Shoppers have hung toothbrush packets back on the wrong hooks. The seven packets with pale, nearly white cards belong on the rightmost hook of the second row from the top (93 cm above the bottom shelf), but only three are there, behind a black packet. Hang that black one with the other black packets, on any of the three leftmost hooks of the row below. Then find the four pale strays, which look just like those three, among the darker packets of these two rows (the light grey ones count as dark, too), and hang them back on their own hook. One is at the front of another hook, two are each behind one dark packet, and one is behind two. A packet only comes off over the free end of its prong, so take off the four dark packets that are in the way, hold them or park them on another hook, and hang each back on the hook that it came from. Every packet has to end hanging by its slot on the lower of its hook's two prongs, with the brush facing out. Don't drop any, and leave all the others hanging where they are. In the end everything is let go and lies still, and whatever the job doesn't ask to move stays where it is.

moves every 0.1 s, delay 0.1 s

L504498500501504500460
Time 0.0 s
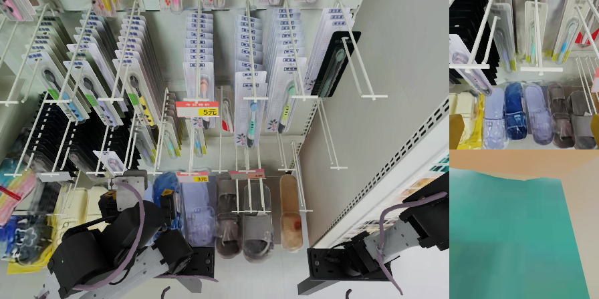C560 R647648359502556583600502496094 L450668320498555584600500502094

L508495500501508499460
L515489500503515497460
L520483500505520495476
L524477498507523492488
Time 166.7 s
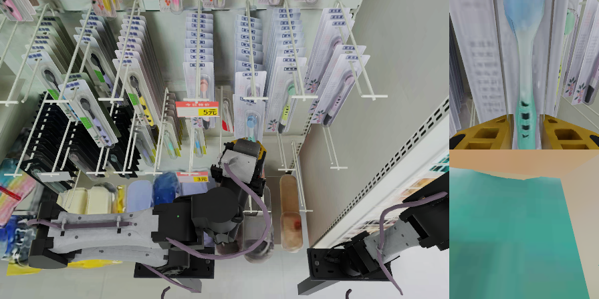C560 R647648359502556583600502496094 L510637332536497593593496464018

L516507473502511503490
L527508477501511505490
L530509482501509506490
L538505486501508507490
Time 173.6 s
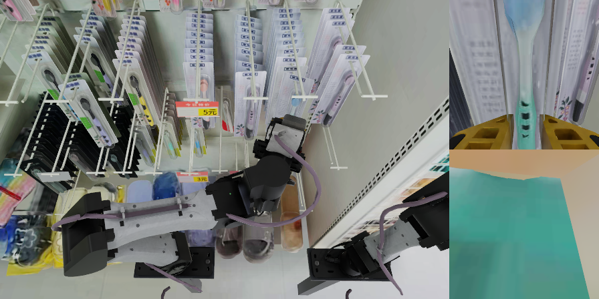C560 R647648359502556583600502496094 L531641349535500594594502465018

L499500500500499500514
L499500500500499500512
hold
hold
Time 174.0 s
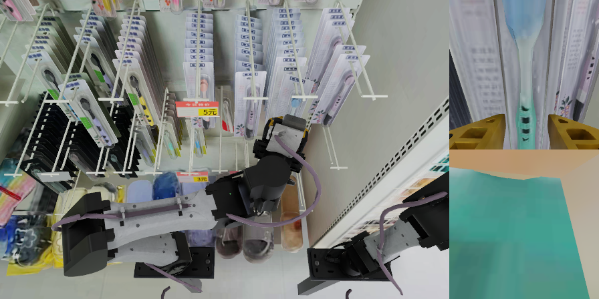C560 R647648359502556583600502496094 L531641349535500594594502465030

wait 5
L495500491500497500500
L490500483500493500500
L491499470500495500500
L493500463500497500500
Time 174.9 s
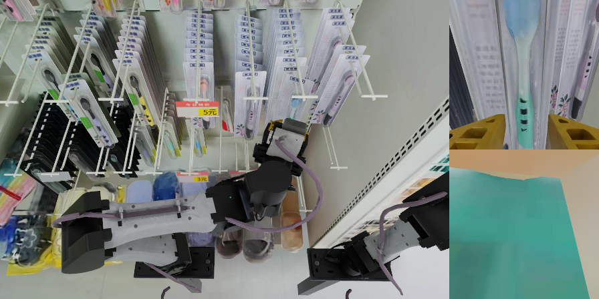C560 R647648359502556583600502496094 L530639342533500594594501467030

L495502470
L483506479500500501500
L472509484500502502500
L462507491
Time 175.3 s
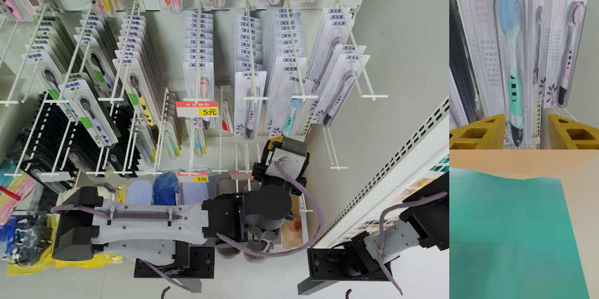C560 R647648359502556583600502496094 L526640335535500594594502465030

L459506498
L463509503
L476509517500495501500
L486507529500489501500
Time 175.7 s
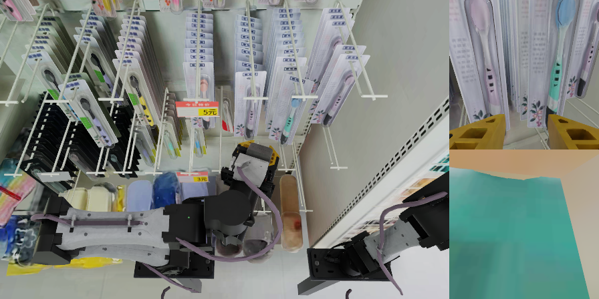C560 R647648359502556583600502496094 L510639337529498596596499471030

L496508527500491502500
L502508524499493503500
L503506521499494502500
L502501519500494500500
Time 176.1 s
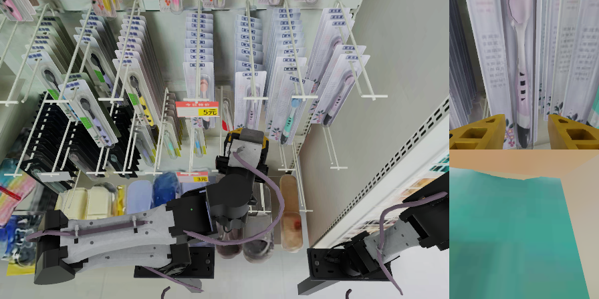C560 R647648359502556583600502496094 L509642345518501598598503482030

L503497517500495498500
L504495515500496498500
L504493513501497497500
L504493508501499497500
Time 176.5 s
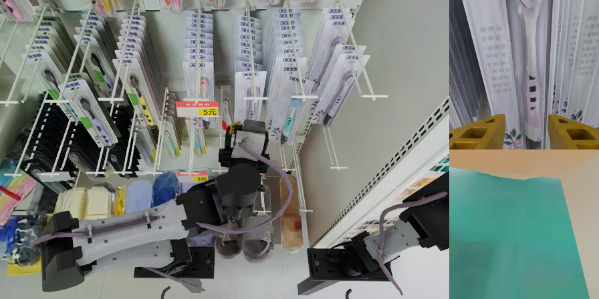C560 R647648359502556583600502496094 L509643350511501599599504489030

L504494507501499497500
L504494508
L504494510501498498500
L504494510
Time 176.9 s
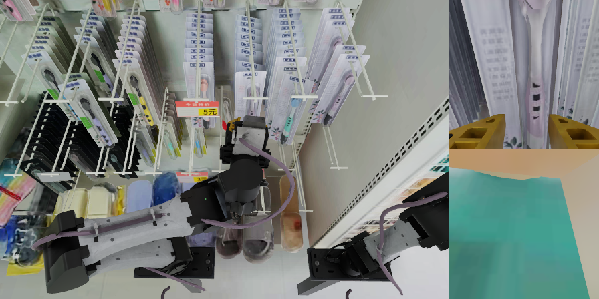C560 R647648359502556583600502496094 L508643352508501600600503492030

L505494508500499498500
L504494505
L505493503
L504495503
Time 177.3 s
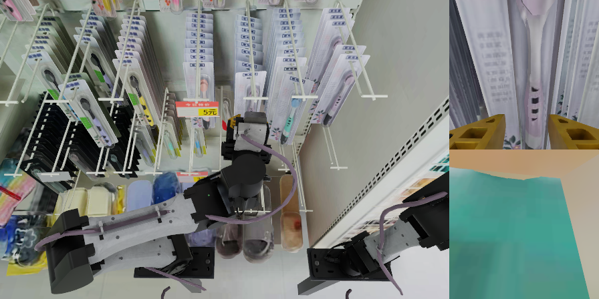C560 R647648359502556583600502496094 L509642354506500600600503494030

L504496503
L504497502
L503497501
L502498501
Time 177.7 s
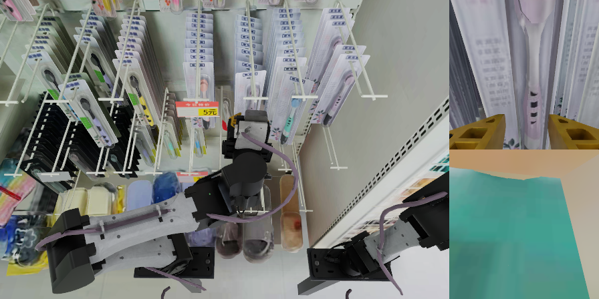C560 R647648359502556583600502496094 L509642354506500600600502494030

hold
hold
hold
hold
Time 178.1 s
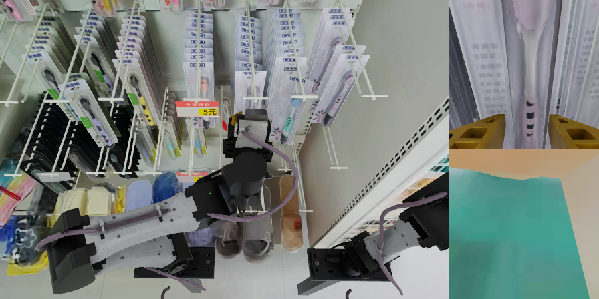C560 R647648359502556583600502496094 L510641354507500600600501493030

hold
L500500500500500501470
L500500500500500501470
L500500500501500500483
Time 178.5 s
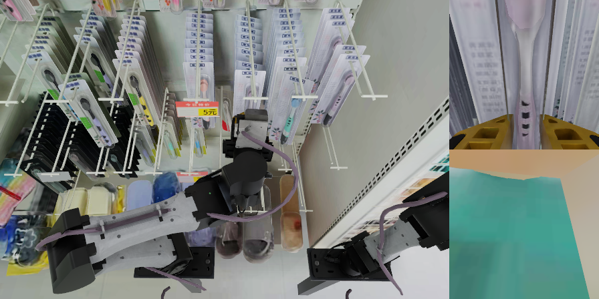C560 R647648359502556583600502496094 L510641354507500600600501493018

L500500500501500500483
L500501500500500500483
hold
hold
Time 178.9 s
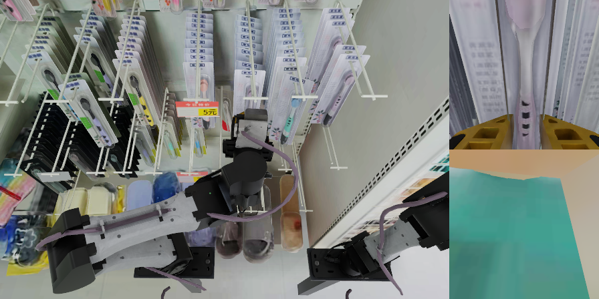C560 R647648359502556583600502496094 L510641354507500600600501493018

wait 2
L500500495500501501490
L501498490500502501490
L502498479500506501490
L501498470500509500490
L500499465501511499490
L499503465500511500490
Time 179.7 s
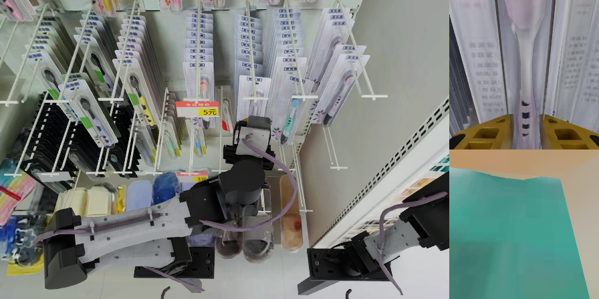C560 R647648359502556583600502496094 L512640346518500598598501482017

L497504468500511502490
L494504470501510502490
L490503472502508500490
L487503473502505500490
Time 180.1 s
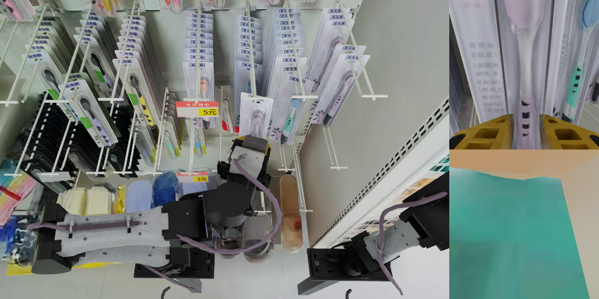C560 R647648359502556583600502496094 L512639335533498594594500467018

L497503474501505500490
L507502475500506499490
L521501479500505500490
L530502483500505501490
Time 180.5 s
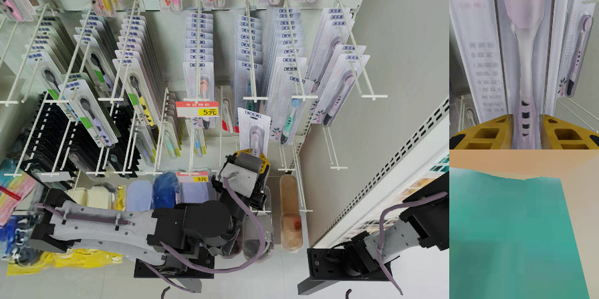C560 R647648359502556583600502496094 L513637327541496591591495459018

L534502486500504503490
L536495487499505501490
L538490488498505498490
L541489488498506496490
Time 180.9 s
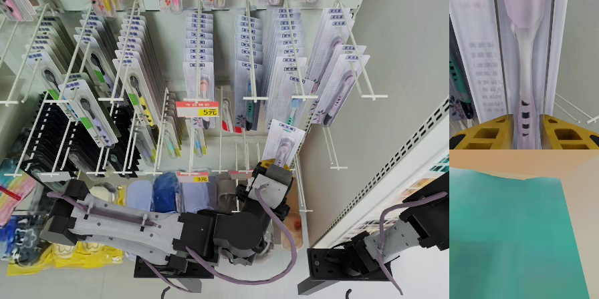C560 R647648359502556583600502496094 L526640323544499590590504456018

L543491489498506496490
L544492491498505497490
L544492492498505497490
L544492495499504497490
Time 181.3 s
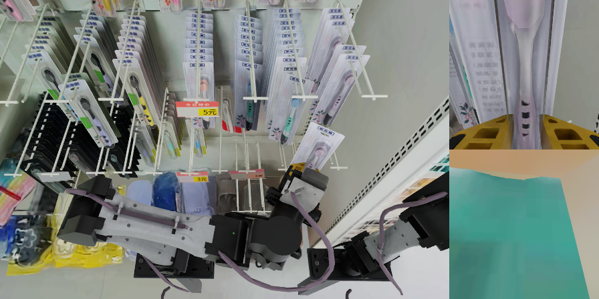C560 R647648359502556583600502496094 L542639320549500587587505451018

L543493499499503497490
L541493500499502498490
L533495508499499497490
L524495513499497496490
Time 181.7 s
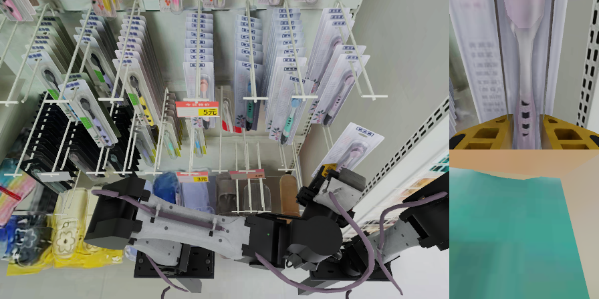C560 R647648359502556583600502496094 L555639321550501587587505450018

L514496513499496496490
L505497512499495497490
L500497512499495496490
L497497513499494496490
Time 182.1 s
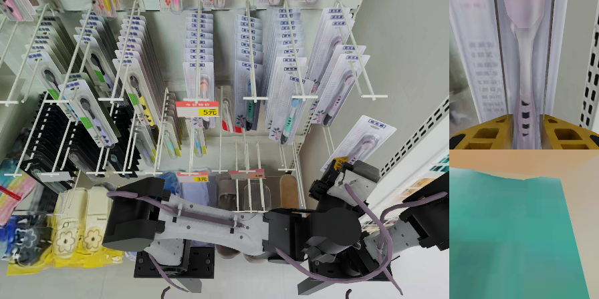C560 R647648359502556583600502496094 L558640326545501589589505455018

L497498512500494496490
L499497507500496497490
L500500506500495498490
L501502505500494499490
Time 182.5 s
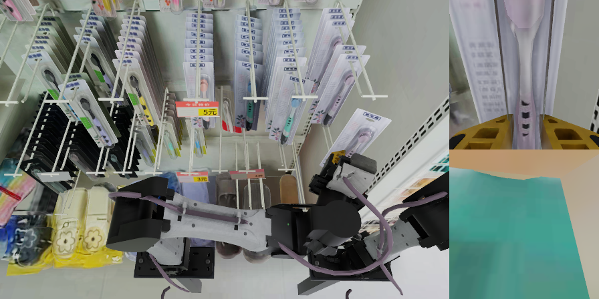C560 R647648359502556583600502496094 L558640329542500591591504458018

L502503506500492499490
L502501506500492498490
L501499506500492498490
L499497504500494498490
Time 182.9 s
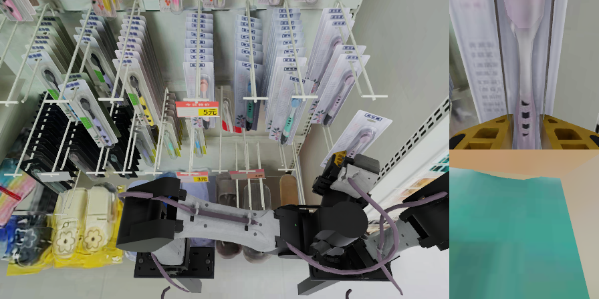C560 R647648359502556583600502496094 L560642330538500593593504463018

L498496503500496498490
L497495502500497497490
L498495502500497498490
L498496501500497498490
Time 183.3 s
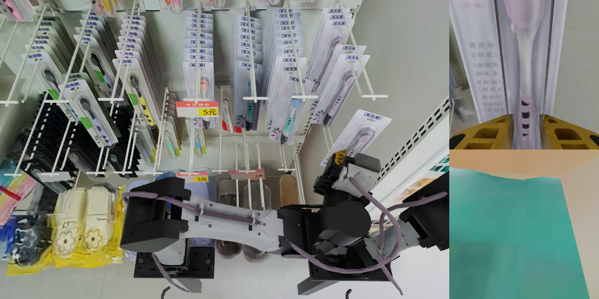C560 R647648359502556583600502496094 L560642330536500593593503464018

L498496501
L499497501
hold
hold
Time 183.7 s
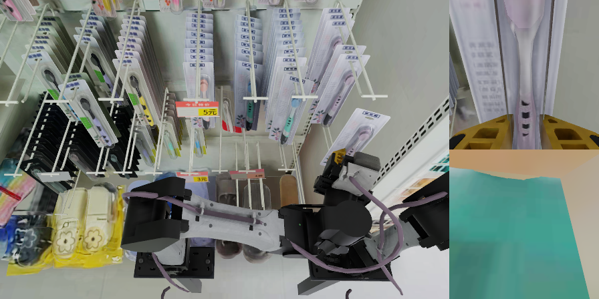C560 R647648359502556583600502496094 L559641331534499594594502466018

hold
hold
L501500503500501500490
L501500505
L502500506
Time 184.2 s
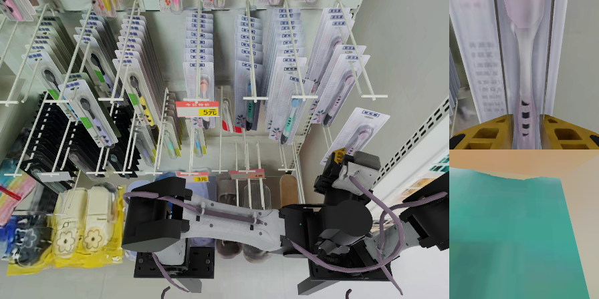C560 R647648359502556583600502496094 L559641332532499595595502468018

L503500506
L504500506500503500490
L504500506500504500490
L504500506500504500490
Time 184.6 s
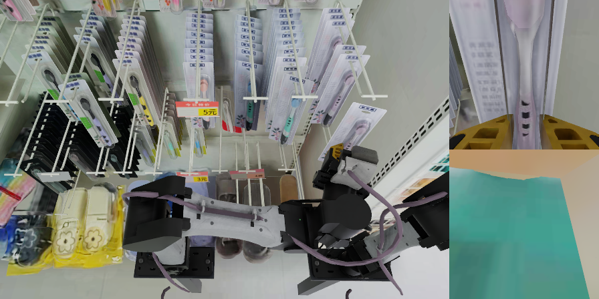C560 R647648359502556583600502496094 L559641334532499595595502468018

L504500506500504500490
L503500506500503500490
L503500506500503500490
L503500506
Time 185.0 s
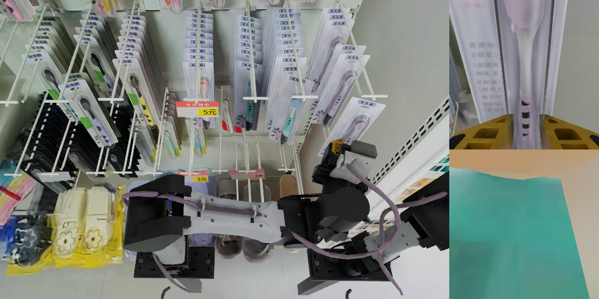C560 R647648359502556583600502496094 L559641337532499595595502468018

L503500505500503500490
L503500505500503500490
L503500505500503500490
L503500505500503500490
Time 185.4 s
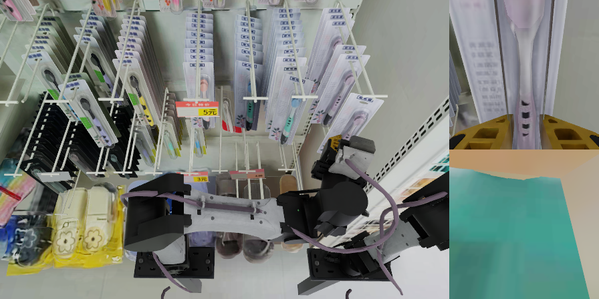C560 R647648359502556583600502496094 L558641339532499595595502468018

L503500505499504500490
L504500505499504500490
L504500505500504500490
L503499505500504499490
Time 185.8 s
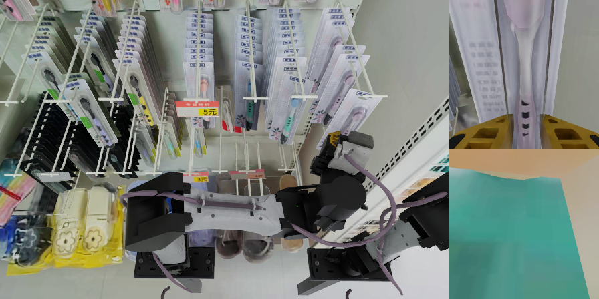C560 R647648359502556583600502496094 L559641342533500595594503467018

L503500505500504499490
L502500506500503500490
L502501506
L502501503
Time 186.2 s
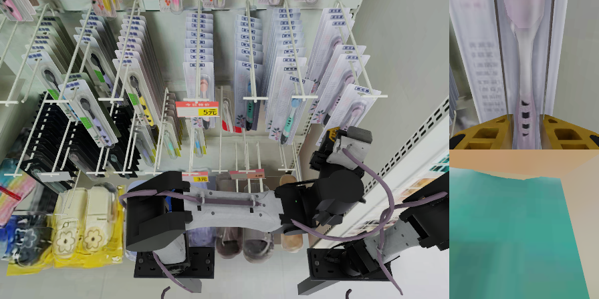C560 R647648359502556583600502496094 L558641344533499594594502467018

L503501500
L503501498499503500490
L503501498
L502501499
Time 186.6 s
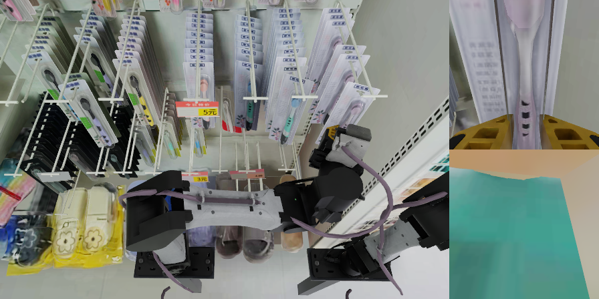C560 R647648359502556583600502496094 L558641345533500594594502467018

L502500499
L502500499
hold
hold
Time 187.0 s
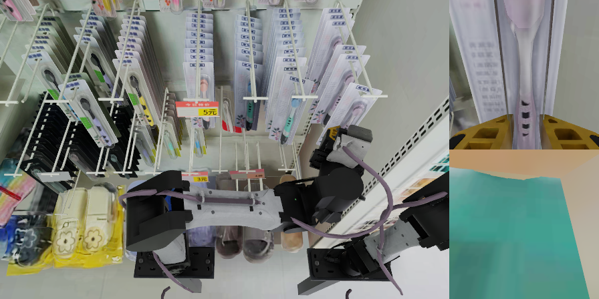C560 R647648359502556583600502496094 L559642344535500594594503465018

L499498500
L498498500
L498498500
L498498500
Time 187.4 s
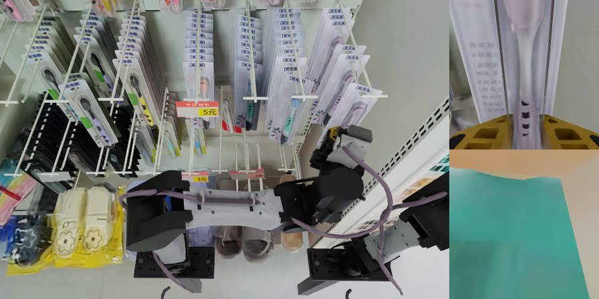C560 R647648359502556583600502496094 L559642344535500594593502465018

L498498500
L498498500
L498498500
L498498500
L499498500
L499498500
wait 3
L498499507500497500490
L497499513500493500490
L498500519500491500490
L500504521500490501490
L501504521500490500490
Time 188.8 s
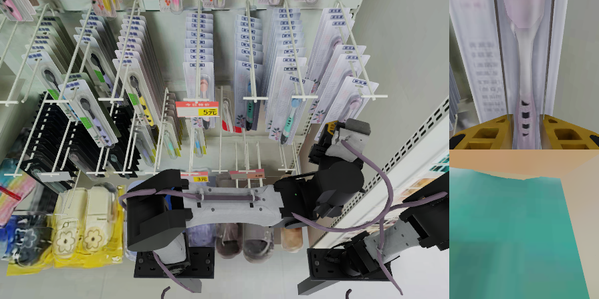C560 R647648359502556583600502496094 L558641349530500596596502470018

L502504514500493500490
L503504511500494500490
L503504511500495500490
L503504512500495500490
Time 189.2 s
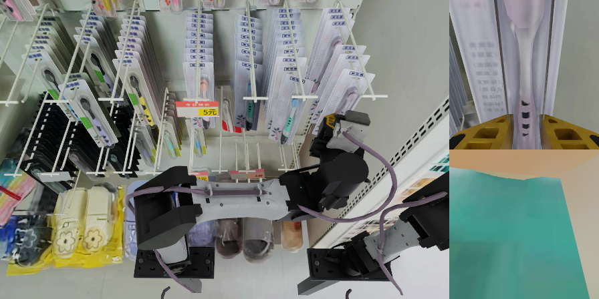C560 R647648359502556583600502496094 L557641353523500597597502477018

L504504512500495500490
L505504511500496500490
L504504511500496500490
L504504509500496500490
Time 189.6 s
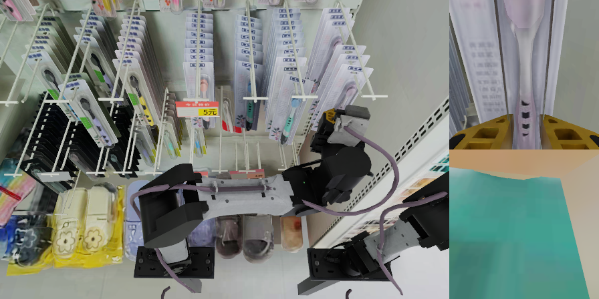C560 R647648359502556583600502496094 L557641356521500598598502479018

L504504506
L504504504
L504504503
L504504503
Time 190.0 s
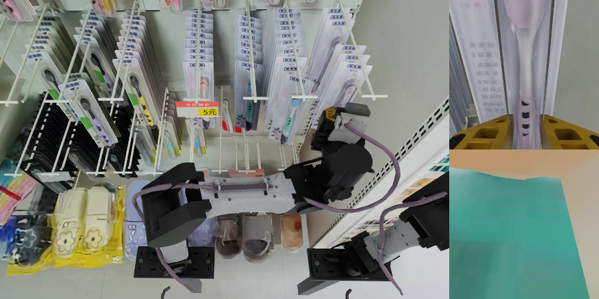C560 R647648359502556583600502496094 L557641357519500598598502481018

L504504503
L503504502
L503504501
L502504500
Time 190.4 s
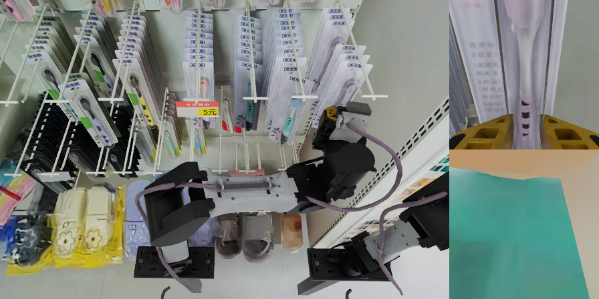C560 R647648359502556583600502496094 L558641358518500598598501482018

L502504500
L501504500
L501503500
L500503500
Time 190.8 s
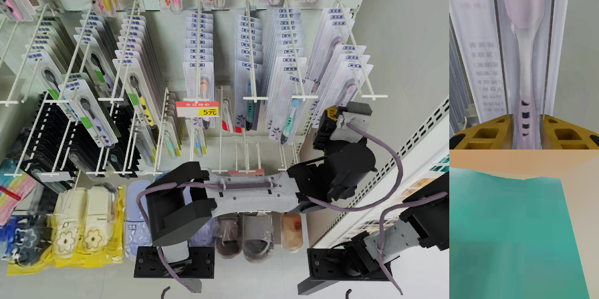C560 R647648359502556583600502496094 L558641358517500598598501483018

L500502500
L500502500
L500502500
L500502500
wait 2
L500502500
L500502500
hold
L500502500
hold
L500502500
L500502500
L500502500500500501514
L500502500500500501514
L500502500500500501512
hold
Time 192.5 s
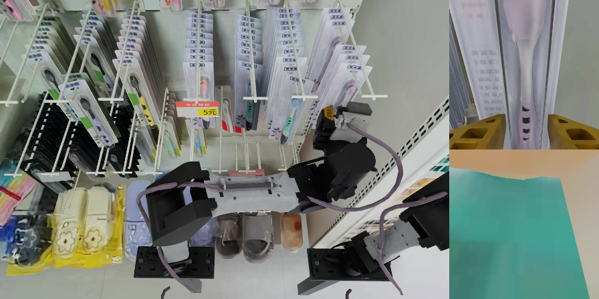C560 R647648359502556583600502496094 L558641358517500598598501483030

hold
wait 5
L500500489500503500500
L500500478500505500500
L500497465500508500500
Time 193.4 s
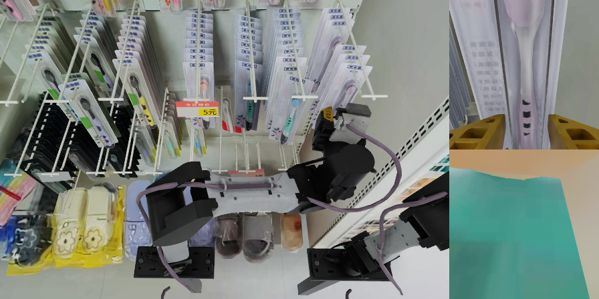C560 R647648359502556583600502496094 L559645355520502598598506480030

L499488454501511497500
L496481458501510495500
L493480458501511494500
L493483457500513495500
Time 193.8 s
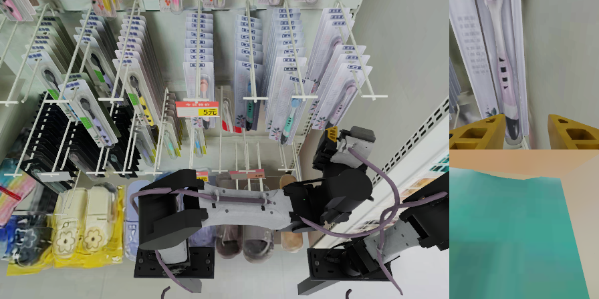C560 R647648359502556583600502496094 L560645342532501595595505468030

L494485463500512496500
L481484473500512496500
L467487482499512497500
L467487485499511497500
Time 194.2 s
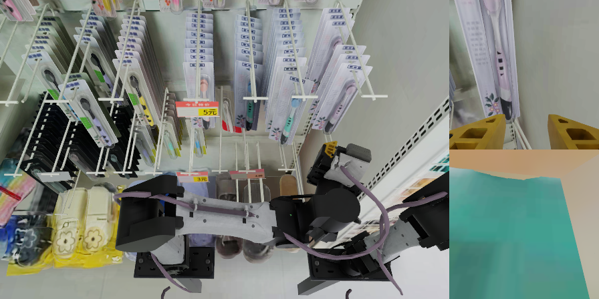C560 R647648359502556583600502496094 L554645335540502592591506460030

L467485488499511495500
L466490491499511497500
L461494493500511498500
L460491497500509496500
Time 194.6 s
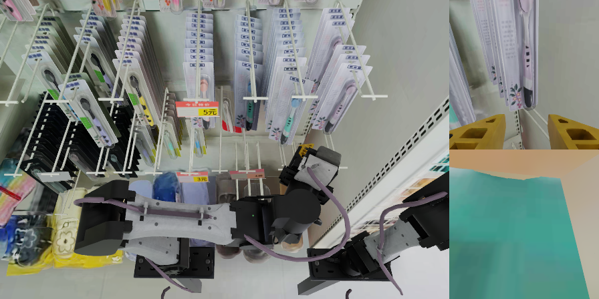C560 R647648359502556583600502496094 L542643332548502588587505452030

L459493503500507496500
L466495504500505497500
L479496512500502498500
L490496520500499498500
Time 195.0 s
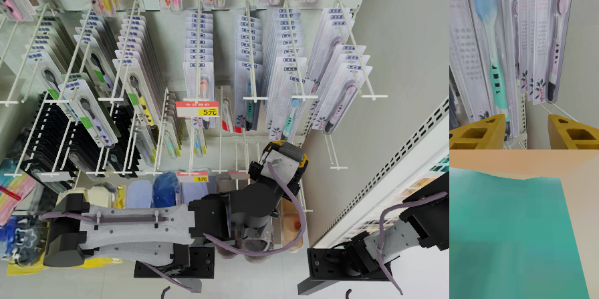C560 R647648359502556583600502496094 L529641337549500587587502451030

L497499515
L502499513500499500500
L504497514500498499500
L503496514500497499500
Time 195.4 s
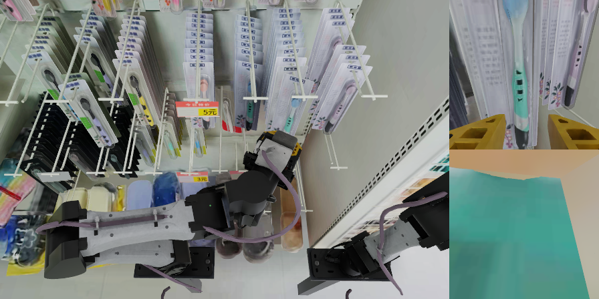C560 R647648359502556583600502496094 L528644342545502589589504455030

L503491512501497497500
L503486509501498496500
L503485509501498496500
L503483505501499496500
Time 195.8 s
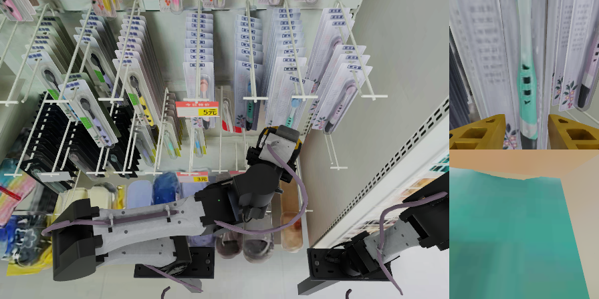C560 R647648359502556583600502496094 L529646347541504591591505459030

L503481504502500495500
L503481505502500495500
L503482507502499495500
L504482507501499495500
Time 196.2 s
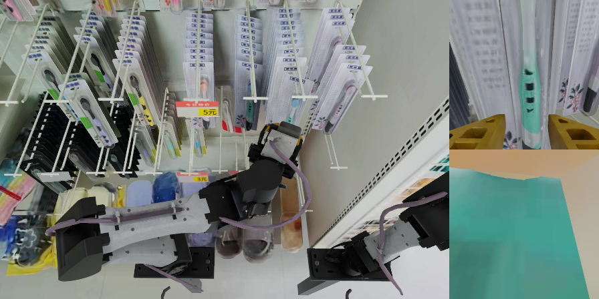C560 R647648359502556583600502496094 L530646349539503592592505461030

L503481504501500495500
L502481501501500495500
L501481499501501495500
L501482499501501495500
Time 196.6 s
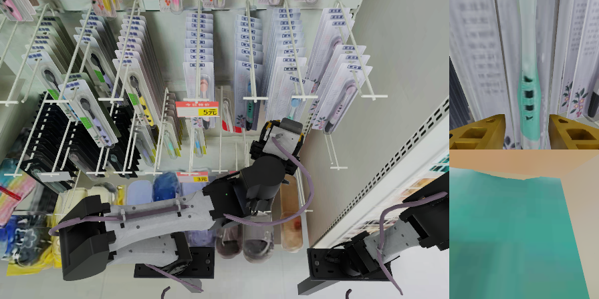C560 R647648359502556583600502496094 L530646350538503593592505462030

L501483499501501495500
L501483499501501495500
L501486499501501496500
L500492499
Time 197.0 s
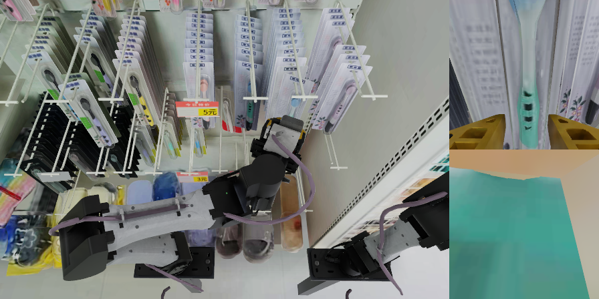C560 R647648359502556583600502496094 L530643350538501592592503462030

L500496499
L499497499
L499497499
L499497499
L499498499
